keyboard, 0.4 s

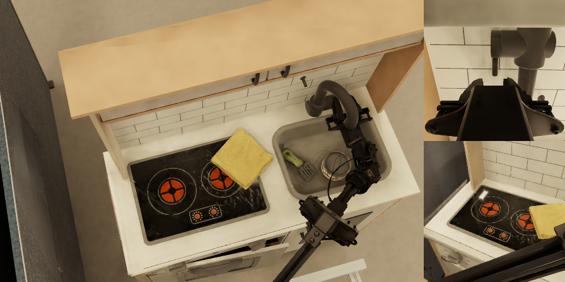R 287 1051 500, -26 -4 96, -97 1 -26, 26. Camera 1123, 0 93 36, 100 0 0

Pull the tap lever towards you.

> a1 r1 w5
